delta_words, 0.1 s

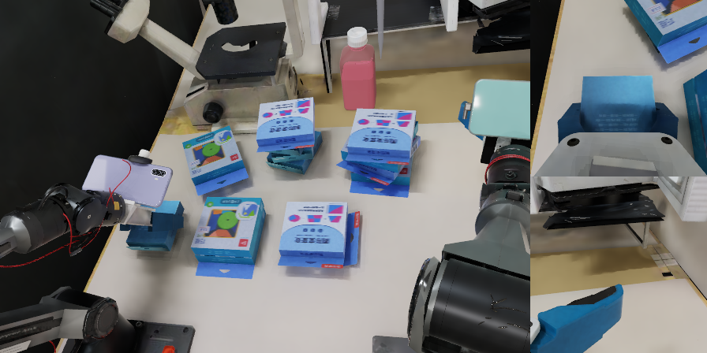R 288 595 588, 39 29 87, 92 -1 -40, 128. L -383 728 569, 10 82 56, 98 1 -18, 84. Camera 761, -16 74 66, 98 21 0

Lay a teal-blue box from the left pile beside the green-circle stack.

R right 0 tipaway 0 open 1 L right 2 away 1 tipaway 0 close 34
